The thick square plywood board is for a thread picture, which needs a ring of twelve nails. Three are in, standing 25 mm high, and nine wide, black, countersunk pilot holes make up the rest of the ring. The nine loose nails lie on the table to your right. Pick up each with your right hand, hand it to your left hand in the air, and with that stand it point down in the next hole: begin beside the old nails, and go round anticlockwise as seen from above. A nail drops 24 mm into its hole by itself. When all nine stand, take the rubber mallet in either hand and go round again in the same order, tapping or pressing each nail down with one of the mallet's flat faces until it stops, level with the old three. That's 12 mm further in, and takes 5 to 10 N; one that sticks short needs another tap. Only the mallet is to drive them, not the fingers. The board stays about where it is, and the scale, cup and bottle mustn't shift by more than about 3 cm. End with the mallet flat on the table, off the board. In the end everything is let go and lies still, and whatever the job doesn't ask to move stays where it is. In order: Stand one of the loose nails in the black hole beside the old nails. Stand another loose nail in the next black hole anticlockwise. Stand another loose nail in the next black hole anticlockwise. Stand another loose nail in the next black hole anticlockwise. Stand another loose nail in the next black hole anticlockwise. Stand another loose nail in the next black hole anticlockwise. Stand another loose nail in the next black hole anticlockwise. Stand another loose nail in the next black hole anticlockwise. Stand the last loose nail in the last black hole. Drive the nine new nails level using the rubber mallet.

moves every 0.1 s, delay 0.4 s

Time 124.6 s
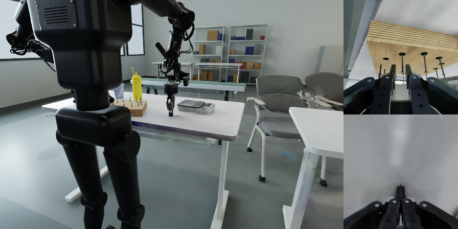C518 R498584500501600499517501599002e510467470 L420566514569571516478500597019e324487497

R481475498502467491499 L544474511480484488500
R478491498502465490500 L545479509479484488500
R481502496500474493500 L539488510479485489500
R487506498500483495500 L533495506479486490500
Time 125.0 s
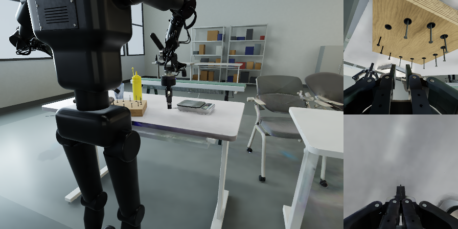C518 R496572499505600502494498600002e509456472 L430554518572568515464518591019e326488499

R495504500500492497500 L521500505485490493500
R498501499 L514501502490494495500
Re505503498 L506502501495497498500
Re506503498 L502501499
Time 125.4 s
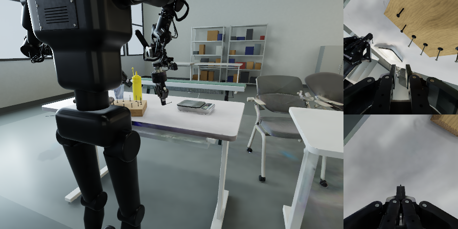C518 R488569498515599508454499589002e501450476 L445547522579560513450550571019e334497499

hold
hold
hold
hold
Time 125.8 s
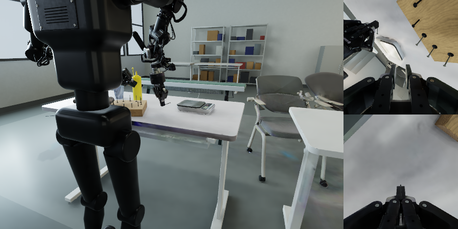C518 R488569498516598509450501586002e499451477 L450547523581557512448561560019e339500498

R495498503502493502500
R490497505504486504500
R483495507507473506500
R477494510510462507500
R474493510514457506500e511497495
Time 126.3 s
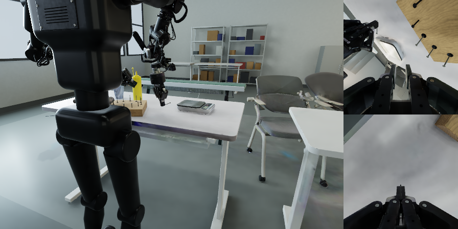C518 R487569498515598510448500586002e500451476 L450547523581557512448561560019e339501498

R474493510517456505500e513502495
R474495508519459503500
R476496508522459501500
R474496508525459498500
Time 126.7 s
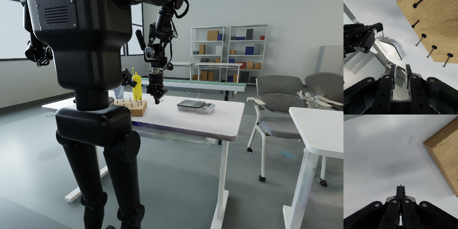C518 R480568502502597523422487561002e500448476 L450547523581557512448561560019e339501498

R476496508527462496500e499522501
R474492510527467496500e499521501
R477489514526473496500
R476485515517482497500
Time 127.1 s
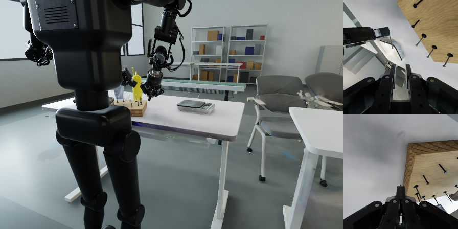C518 R468564508473584547404476487002e502450476 L450547523581557512448561560019e339501498

R479480519509493499500
R482480516504497499500e507490497
R486483511e515492494
R496488508
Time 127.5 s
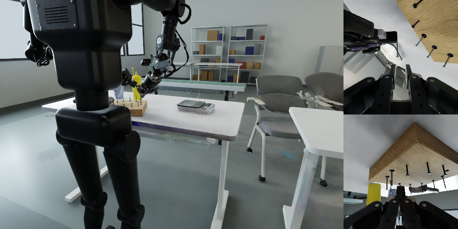C518 R458560513453567558421496439002e501457476 L450547523581557512448561560019e339501498

R498492505
R499496502
R499498501e508503496
Re508504496
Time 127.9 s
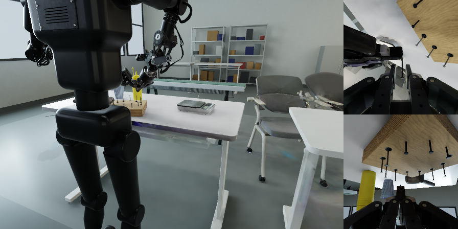C518 R452554518451564559423500436002e503454475 L450547523581557512448561560019e339501498

hold
hold
hold
L500500500500500500481
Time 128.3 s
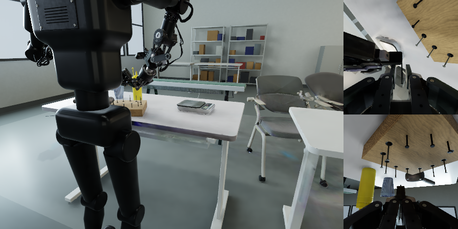C518 R451552519451564559424501436002e505453474 L450547523581557512448561560019e339501498

L500500500500500500481
L500500500500500500491
hold
hold
